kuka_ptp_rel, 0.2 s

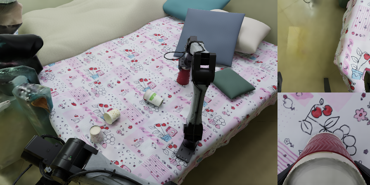R joints -63 115 97 -51 -3 1, 215 -644 99, 20 -30 -93, -89 -44 -5, 66. L joints 13 77 99 -85 7 10, 273 270 283, 45 -2 -89, 1 -100 2, 98. Camera -64 360 901, 37 -60 -71, -85 -53 0

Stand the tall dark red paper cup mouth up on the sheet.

R: PTP_REL {A1 -0.01, A2 0.08, A3 0.31, A4 -0.12, A5 0.00, A6 -0.01}
R: GRIP(64.3)
